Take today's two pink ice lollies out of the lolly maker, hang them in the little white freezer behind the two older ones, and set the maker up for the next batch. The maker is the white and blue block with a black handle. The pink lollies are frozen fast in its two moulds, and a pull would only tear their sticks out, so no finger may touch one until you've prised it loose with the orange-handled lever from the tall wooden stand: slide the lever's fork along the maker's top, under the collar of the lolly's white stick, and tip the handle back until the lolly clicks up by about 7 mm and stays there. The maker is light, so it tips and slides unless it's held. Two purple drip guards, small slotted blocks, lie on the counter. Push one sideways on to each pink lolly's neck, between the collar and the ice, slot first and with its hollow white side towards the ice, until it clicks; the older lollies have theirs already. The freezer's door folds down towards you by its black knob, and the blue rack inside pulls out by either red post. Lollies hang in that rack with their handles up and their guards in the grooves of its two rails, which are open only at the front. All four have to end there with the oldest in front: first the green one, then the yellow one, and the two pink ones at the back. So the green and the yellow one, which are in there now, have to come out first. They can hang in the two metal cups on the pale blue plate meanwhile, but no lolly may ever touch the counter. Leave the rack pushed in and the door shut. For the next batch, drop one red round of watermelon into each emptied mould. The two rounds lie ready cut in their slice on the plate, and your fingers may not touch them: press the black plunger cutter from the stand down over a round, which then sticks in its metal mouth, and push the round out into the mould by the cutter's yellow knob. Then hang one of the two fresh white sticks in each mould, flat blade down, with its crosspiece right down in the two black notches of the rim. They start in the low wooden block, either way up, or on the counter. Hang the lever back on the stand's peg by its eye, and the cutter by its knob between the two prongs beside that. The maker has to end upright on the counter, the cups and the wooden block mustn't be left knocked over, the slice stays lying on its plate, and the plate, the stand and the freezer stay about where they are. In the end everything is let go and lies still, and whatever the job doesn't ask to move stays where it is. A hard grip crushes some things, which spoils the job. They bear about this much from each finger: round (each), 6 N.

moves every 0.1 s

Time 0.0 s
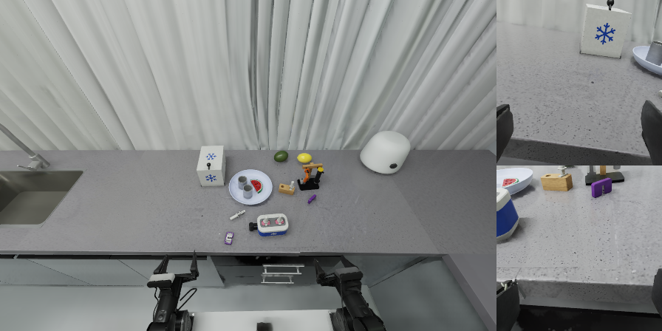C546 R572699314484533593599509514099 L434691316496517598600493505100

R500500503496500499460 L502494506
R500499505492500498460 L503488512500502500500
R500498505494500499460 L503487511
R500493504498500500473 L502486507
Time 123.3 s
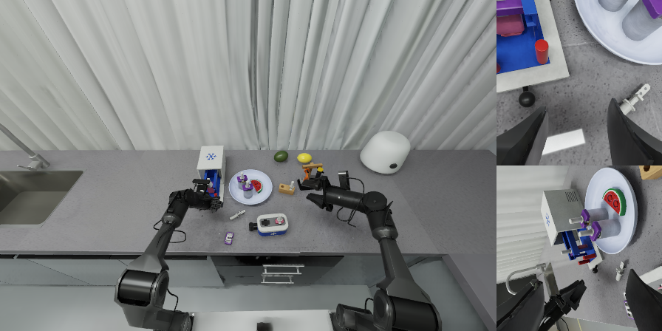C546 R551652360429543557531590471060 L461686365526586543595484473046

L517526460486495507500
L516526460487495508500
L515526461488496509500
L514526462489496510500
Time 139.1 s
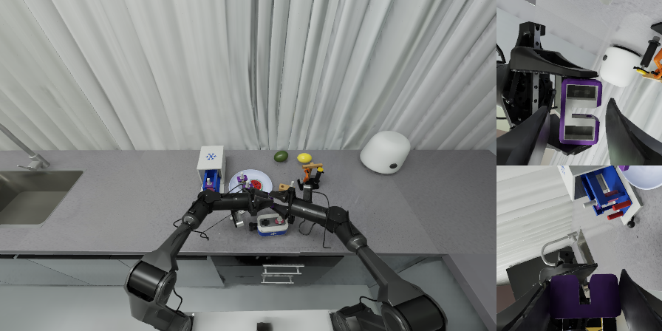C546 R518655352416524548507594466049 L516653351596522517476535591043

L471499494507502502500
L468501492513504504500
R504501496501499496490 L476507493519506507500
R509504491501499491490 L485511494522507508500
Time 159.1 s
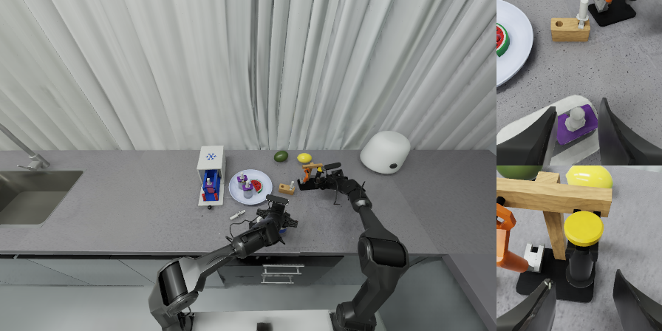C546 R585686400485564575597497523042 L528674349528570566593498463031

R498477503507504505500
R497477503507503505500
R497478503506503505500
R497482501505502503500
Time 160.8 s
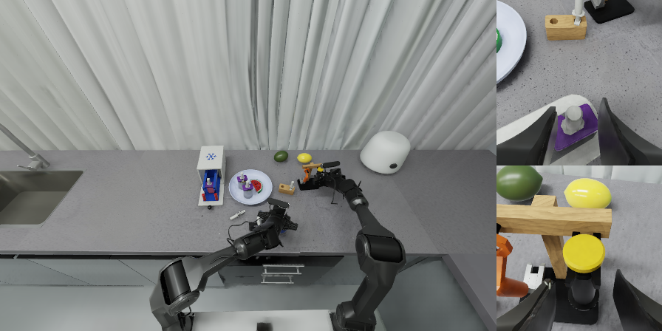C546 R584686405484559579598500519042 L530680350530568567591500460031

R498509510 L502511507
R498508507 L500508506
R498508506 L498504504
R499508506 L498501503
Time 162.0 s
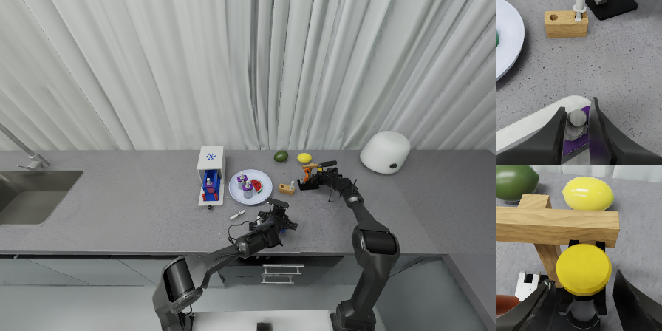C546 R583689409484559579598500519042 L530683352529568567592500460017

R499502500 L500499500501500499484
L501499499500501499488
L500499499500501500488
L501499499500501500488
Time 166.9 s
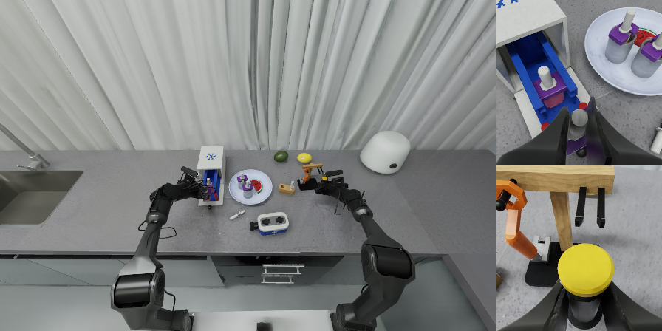C546 R584688394485558580598500519022 L450670377533569565587506450013

L503513509499499492490
L505514509499499493490
L505513509499498493490
L505513509498498493490
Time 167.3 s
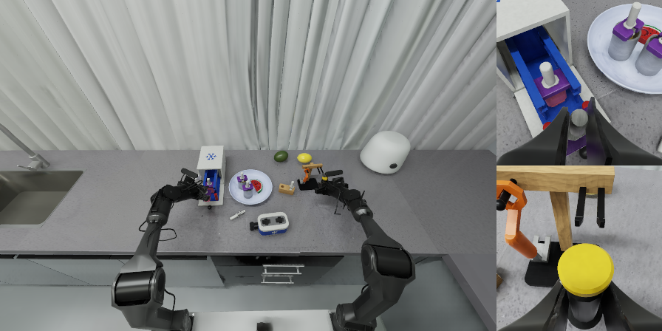C546 R584688394485558580598500519022 L449673378533568565587506450013

L505513508498499492490
L505513508498499492490
L505510507499499493490
L506507506499498493490
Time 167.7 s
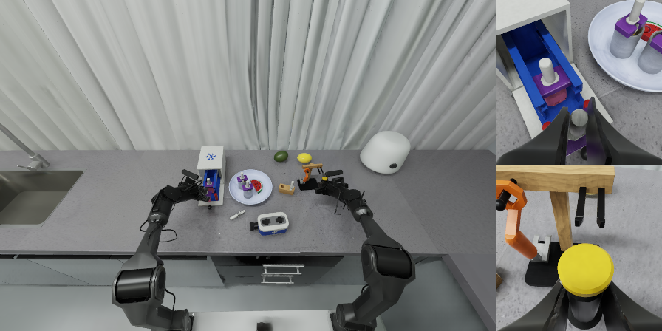C546 R584688394485558580598500519022 L449676379533568565586506450013

L506505506499498493490
L506504505498498492490
L507503505498499492490
L507503505498499492490
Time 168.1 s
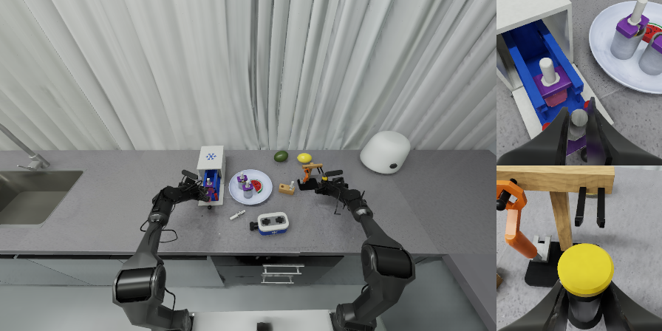C546 R584688394485558580598500519022 L449677379534568565587504451013

L506502504498499494490
L504500502499499496490
L502499501
L502498501
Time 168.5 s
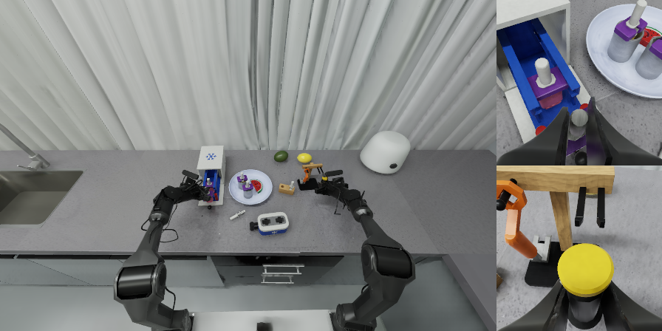C546 R584688394485558580598500519022 L450677380536567565587500451013

L501498500
hold
hold
L499504506
L497509513501499501490
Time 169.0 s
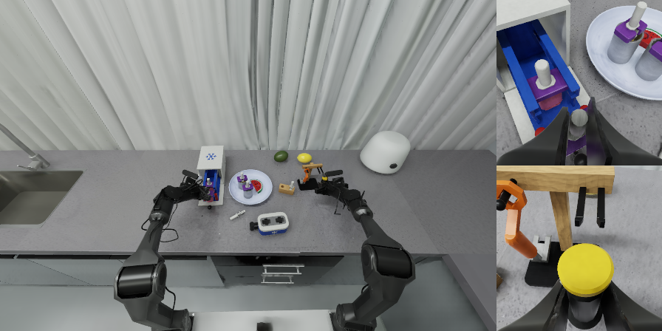C546 R584688394485558580598500519022 L450677380536567565587499451013

L497513519
L497514522501500501490
L499509515
L500503507
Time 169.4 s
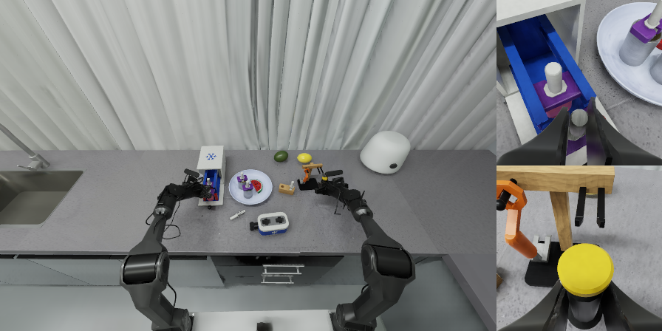C546 R584688394485558580598500519022 L450683386536568564588498452013

L500498502
L500496501
L500496501
L500496500
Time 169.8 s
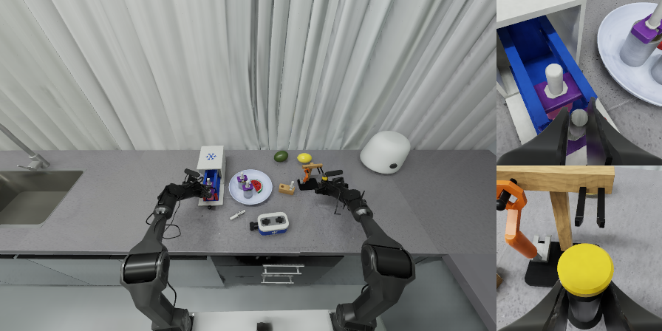C546 R584688394485558580598500519022 L450683387536568564588499452013

L500497503
L500497505
L500498504
hold
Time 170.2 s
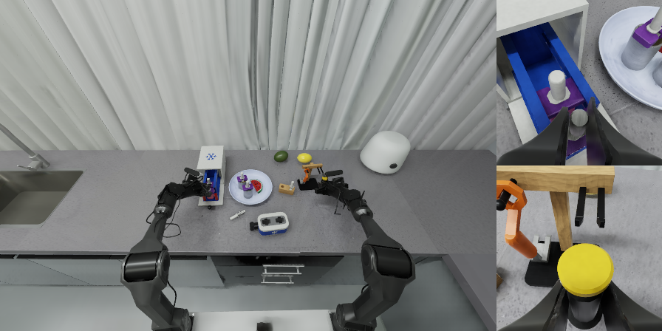C546 R584688394485558580598500519022 L449682388536567565588500452013

hold
hold
L500500503
L500500505
L500500504
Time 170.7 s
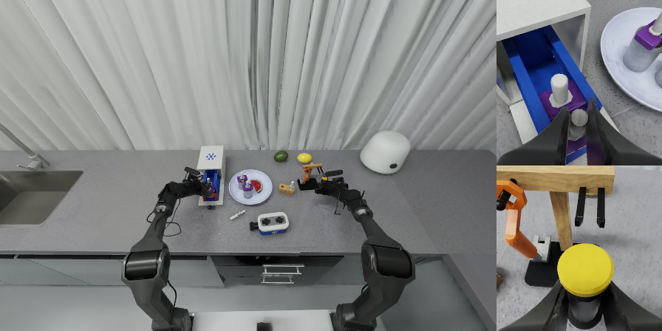C546 R584688394485558580598500519022 L449682389536567565588500452013

hold
hold
hold
L501499503
L501499507
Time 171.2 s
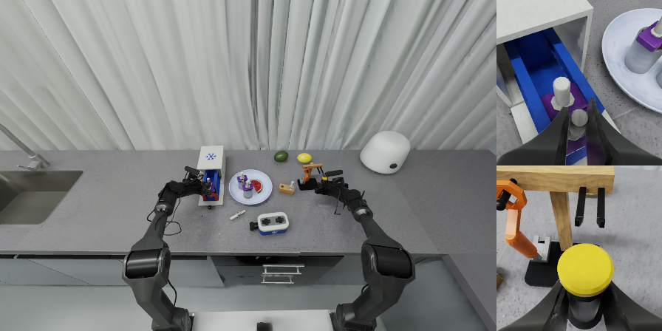C546 R584688394485558580598500519022 L449682390536567565588500452013

L500499510
L500499511500499500490
L500499507
L499499503
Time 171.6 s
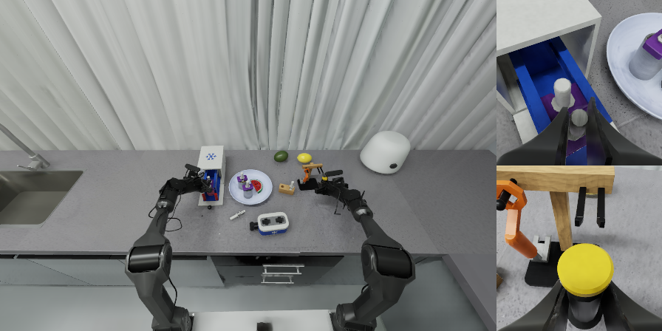C546 R584688394485558580598500519022 L449682393536567565588499453013

hold
hold
L499499504
L499498507
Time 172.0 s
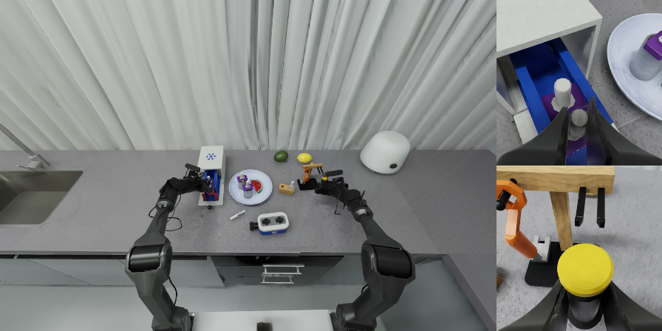C546 R584688394485558580598500519022 L449682394536567565588499453013

L499498507
L499498508
L499498508
L499498508
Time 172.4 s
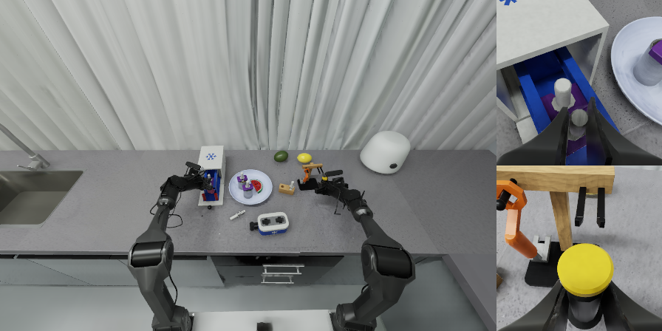C546 R584688394485558580598500519022 L449682396536567565588499453013

L499498505
L500498502
L500498500
L499498499
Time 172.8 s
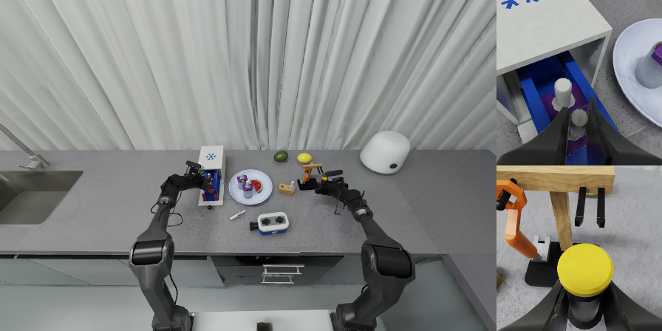C546 R584688394485558580598500519022 L449682398535567565588499453013

L499498500
L499498500
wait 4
L500499500501500500518
L500499500501500500518
L500499500501500500514
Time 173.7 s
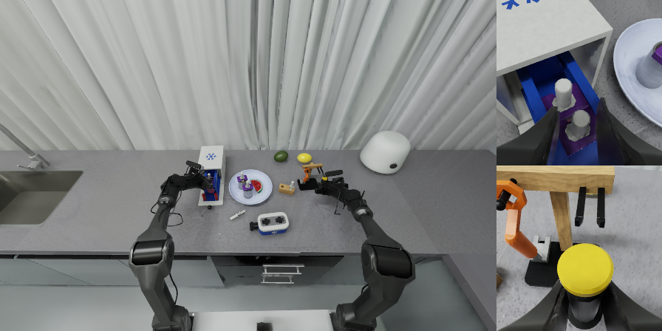C546 R584688394485558580598500519022 L449682398535567565588499453028

hold
hold
hold
L497494493
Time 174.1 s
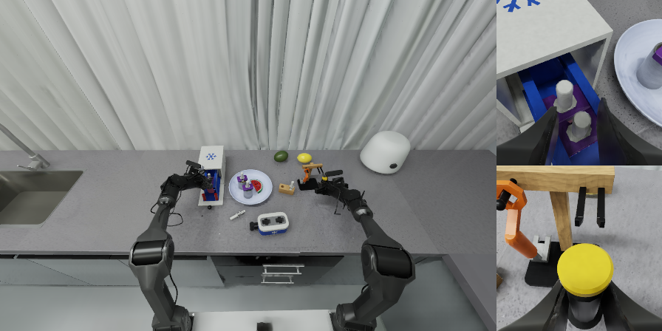C546 R584688394485558580598500519022 L449682398535567566588500453030

L494489487
L499482485499496501500
L504478485498492501500
L514482492497488501500
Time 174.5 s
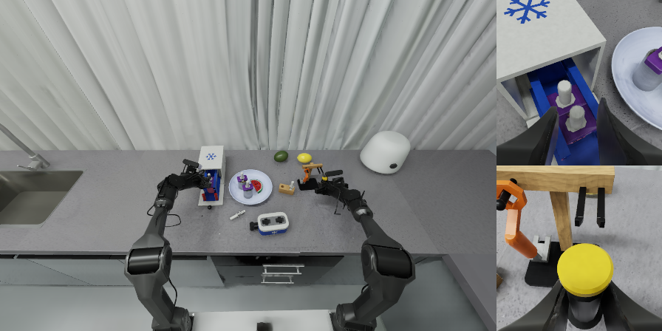C546 R584688394485558580598500519022 L449675394531567568590501457030

L524487499498487501500
L532492509499489500500
L535492515501490500500
L525494515502493500500
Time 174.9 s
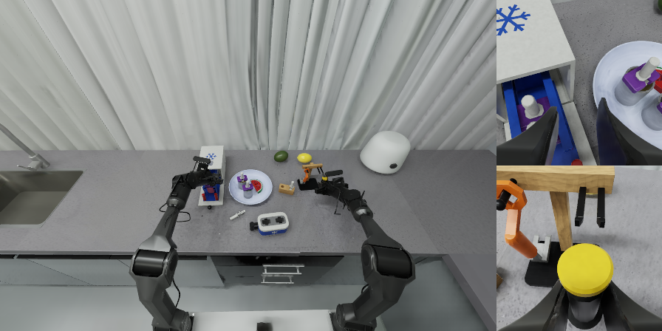C546 R584688394485558580598500519022 L459671394524568569594501466030

L526501515502495500500
L530504515502496501500
L529503516503496501500
L532502514503497501500
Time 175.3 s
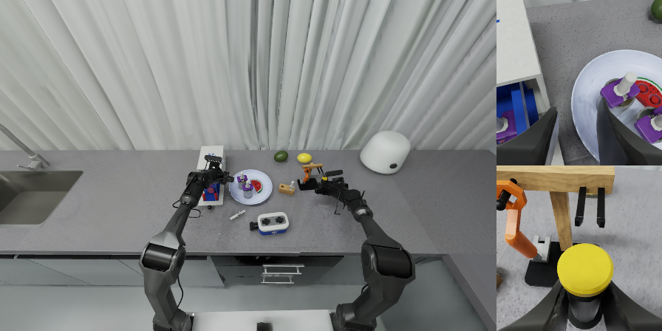C546 R584688394485558580598500519022 L471672397522569569595499470030

L528501514504498501500
L524500513505498501500
L519500512505499501500
L512499511505499502500
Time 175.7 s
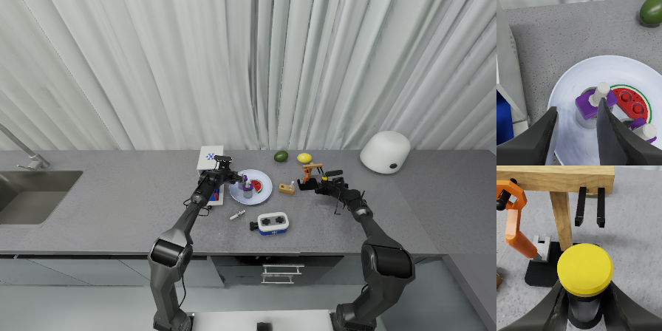C546 R584688394485558580598500519022 L479674398523568570596498471030

L509497511505499502500
L508497510505499502500
L508497510505499502500
L508497509505499502500
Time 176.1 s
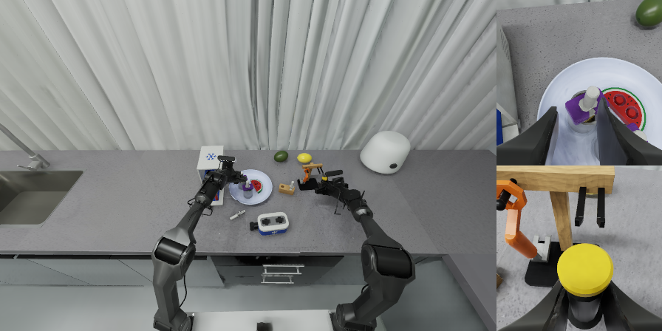C546 R584688394485558580598500519022 L482675399522568570596497472030

L508496510505499502500
L507496510506499502500
L507496509506500502500
L504496509505500502500
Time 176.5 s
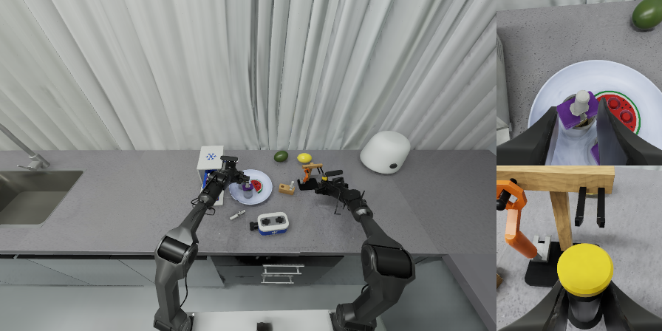C546 R584688394485558580598500519022 L485675400522567570596497472030

L501495508505500503500
L499495508505499503500
L499495507505499503500
L499495507505500503500
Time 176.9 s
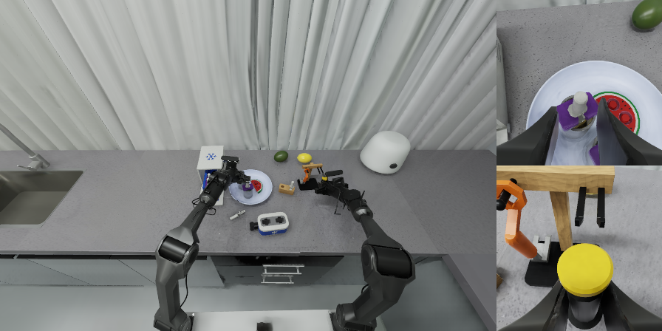C546 R584688394485558580598500519022 L486675400522567571596498473030

L499495507505500503500
L499495506504500502500
L499496504
L499497502
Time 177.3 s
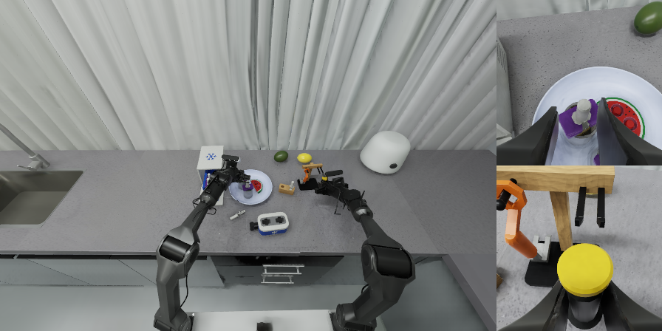C546 R584688394485558580598500519022 L485674402521565573596501472030

hold
hold
hold
L503507503
L506513505
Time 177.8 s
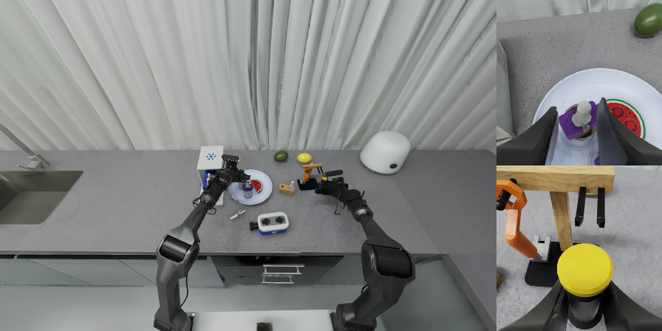C546 R584688394485558580598500519022 L486674402521565574596501472030

L505513505
L505514505
L504513505
L504513505
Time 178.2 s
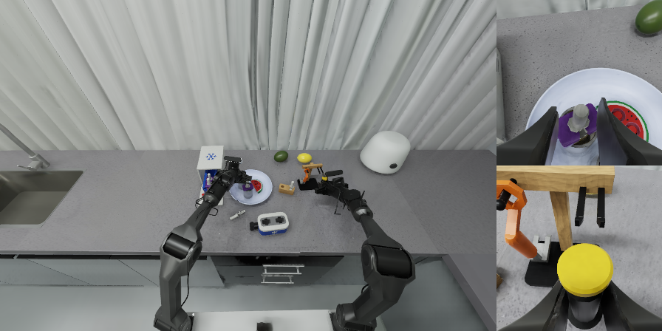C546 R584688394485558580598500519022 L487679404521565574596501472030

L503510504
L503506504
L503504505
L503503506
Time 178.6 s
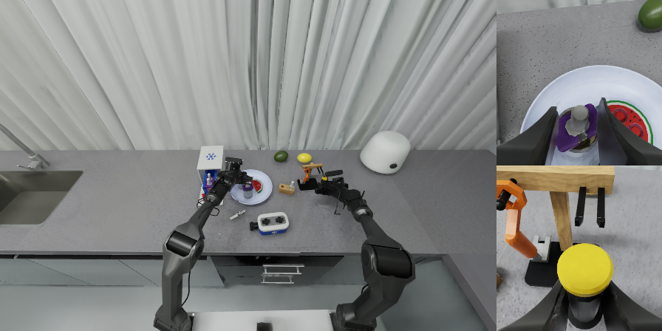C546 R584688394485558580598500519022 L488682406520565573596501472030

L502504506
L501503504
hold
L500498500
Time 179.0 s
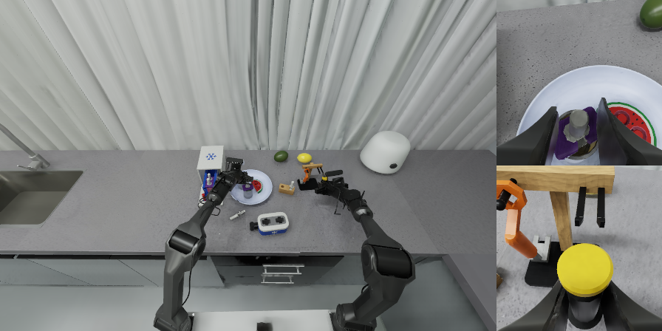C546 R584688394485558580598500519022 L489684407520565573596501472030

L500497500
L500496500
L500497500
L499498499
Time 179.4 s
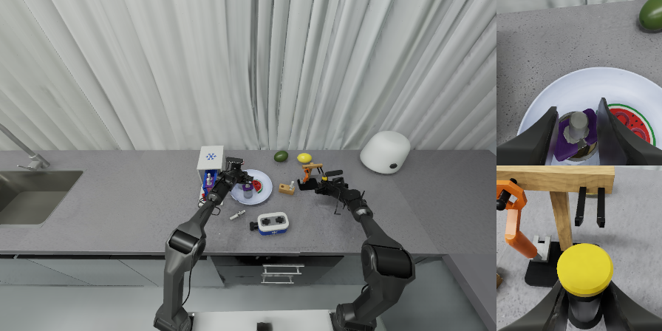C546 R584688394485558580598500519022 L489683407520565573596501472030

L499499499500500500470
L499499499500500500470
L499499499500500500485
L499499499500500500488
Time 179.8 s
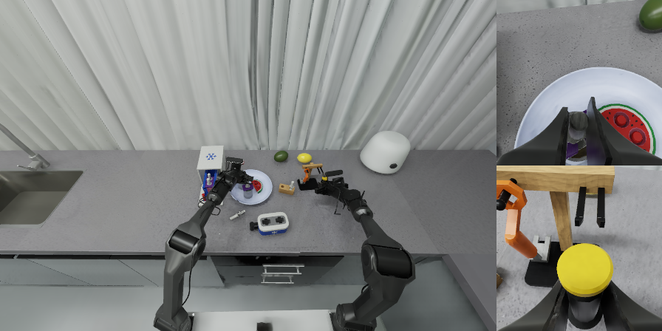C546 R584688394485558580598500519022 L489683407520565573596501472013

L500500499500500500488
L500500499500500500488
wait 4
L500491500
L500482499
L499468499
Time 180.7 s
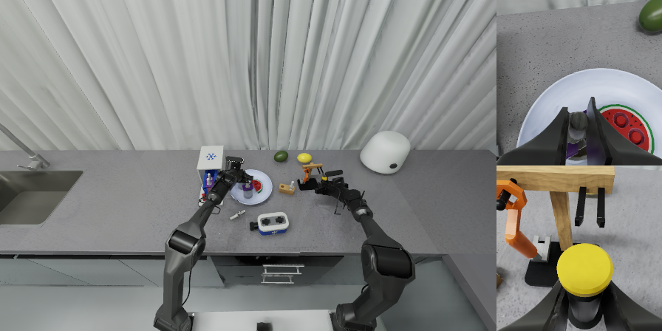C546 R584688394485558580598500519022 L488680407520565573596501473013

L500457498
L496455495500502500490
L492460492498503501490
L482476485497506502490
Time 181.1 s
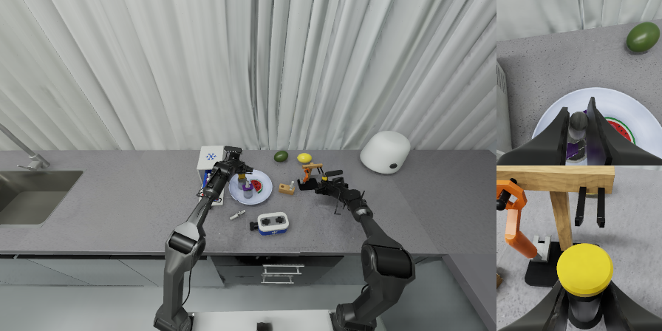C546 R584688394485558580598500519022 L488665406522564574595502470013

L471487480496509502490
L470494481497509502490
L469495479499508501490
L469495477500508500490
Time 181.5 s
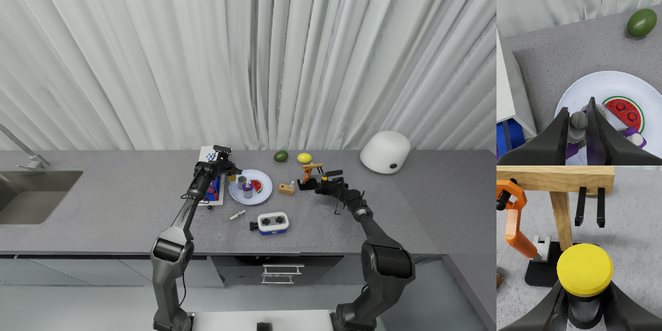C546 R584688394485558580598500519022 L479662400525566570593503463013

L472495478501508499490
L471497479502507498490
L470500479502506497490
L473503482502505497490
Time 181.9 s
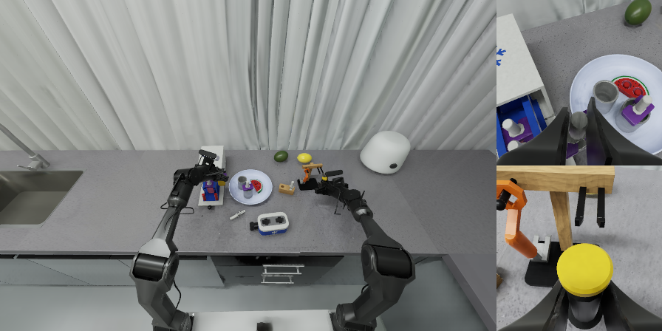C546 R584688394485558580598500519022 L466659390531565570589505456013

L474511483500504496490
L474518483499503496490
L476522485498503496490
L480527488497502496490
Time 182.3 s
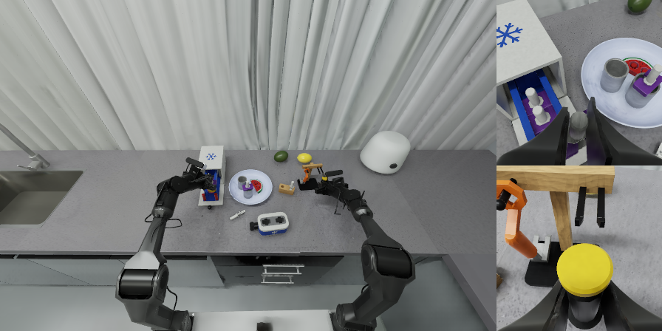C546 R584688394485558580598500519022 L456662383533564569588506453013

L486528492497501495490
L490528495496501494490
L493526497496501494490
L497520499496501494490
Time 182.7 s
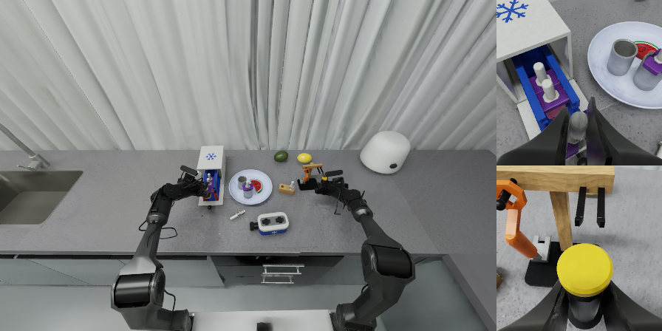C546 R584688394485558580598500519022 L451668380533565569588506453013

L501518502496500494490
L504517504496500494490
L505518505496500494490
L505519504496501494490
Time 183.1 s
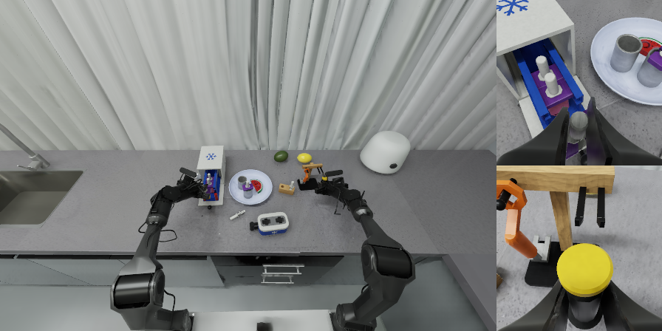C546 R584688394485558580598500519022 L449671379532564569588506453013

L505520504496501494490
L505521505496501494490
L505521505495500494490
L505518505495500494490
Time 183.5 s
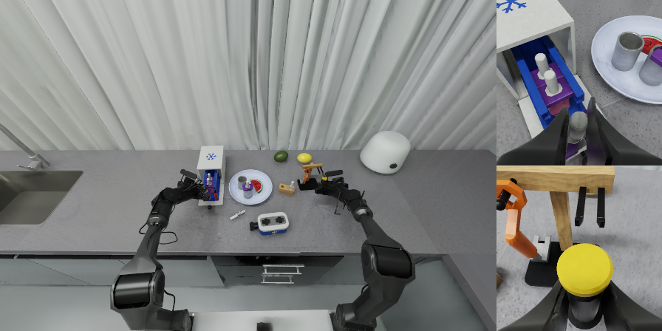C546 R584688394485558580598500519022 L449673380533563570588507453013

L505517504495500493490
L506516504494501493490
L506516503494501493490
L506516503494501494490
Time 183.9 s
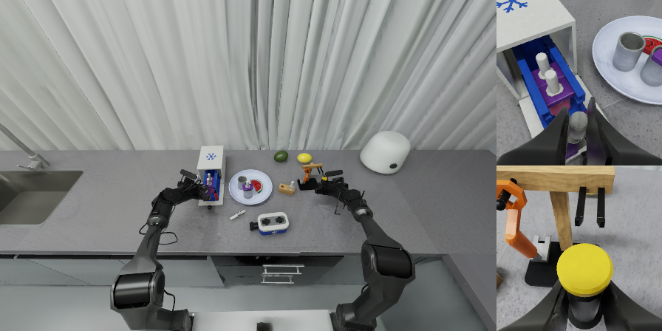C546 R584688394485558580598500519022 L449673380533563570588507453013

L506515503494501494490
L506513502495501495490
L504507501497501496490
L503502500
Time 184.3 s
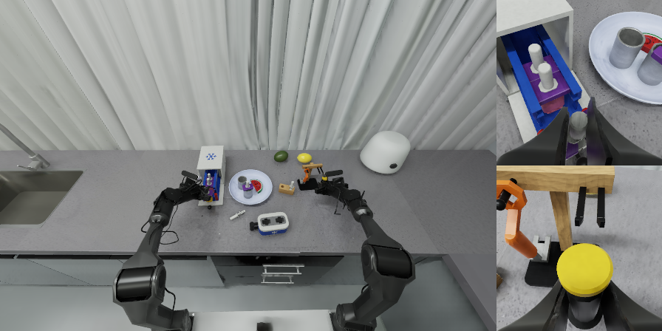C546 R584688394485558580598500519022 L450677381536565568588501453013

hold
hold
hold
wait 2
L499504506
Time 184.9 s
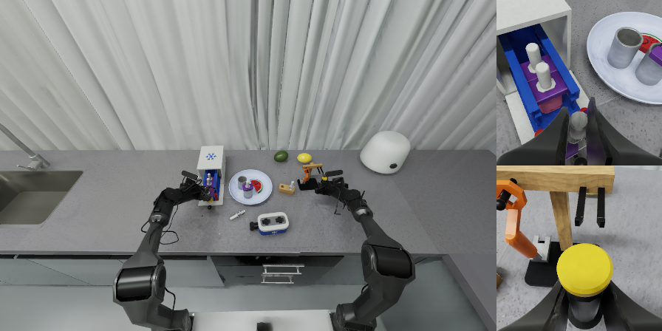C546 R584688394485558580598500519022 L451677381536565567588500452013

L498509513500501501490
L497513519
L497514522
L498508516
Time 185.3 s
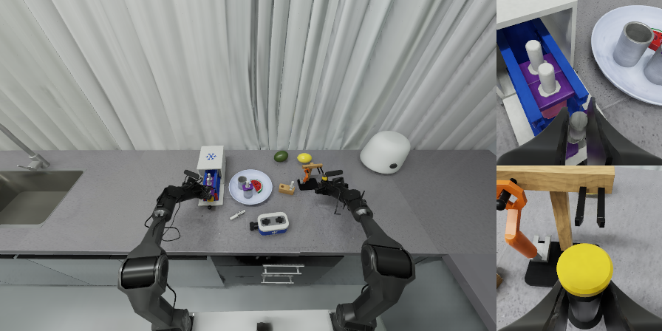C546 R584688394485558580598500519022 L450682385537566565587499451013

L498501509
L499496504
L499495502
L499495502
L499495502
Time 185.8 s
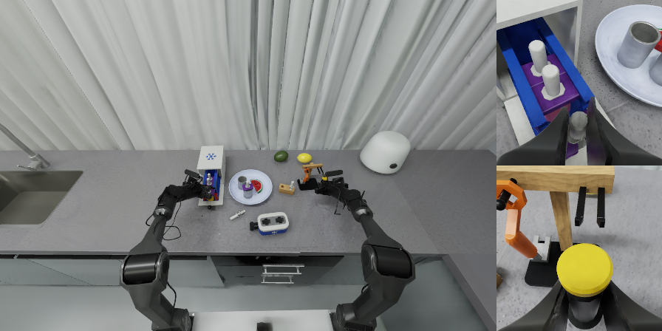C546 R584688394485558580598500519022 L450683387537566566587500451013

L499495504
L499496506
L500498505
L500500502
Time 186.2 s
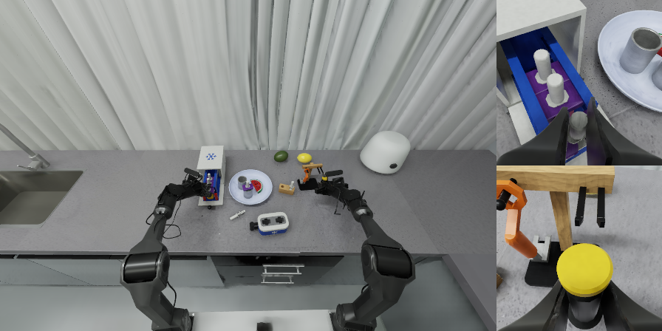C546 R584688394485558580598500519022 L450682388537565567587501451013

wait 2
L500500503
L500500505
L500499505
L500499502
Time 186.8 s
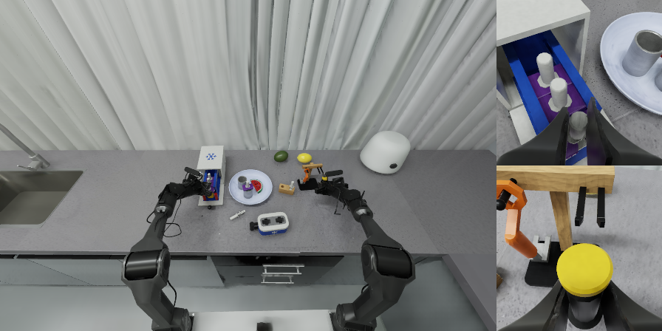C546 R584688394485558580598500519022 L450682390537565567588500452013

hold
hold
L501499503
L501498507
